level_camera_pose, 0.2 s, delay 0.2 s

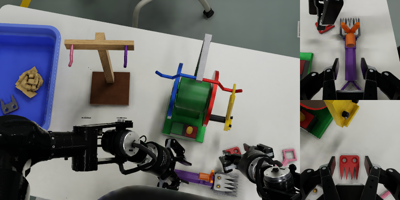R 244 997 225, -15 87 48, 95 -1 30, 61. L 97 972 158, 64 76 -13, -20 0 -98, 48. Camera 1034, 0 93 36, 100 0 0
R561749306485587548595499530061 L524743290564576487480500402048

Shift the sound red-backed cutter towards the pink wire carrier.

R560750306485586548595500530062 L524743289564576487480500402048
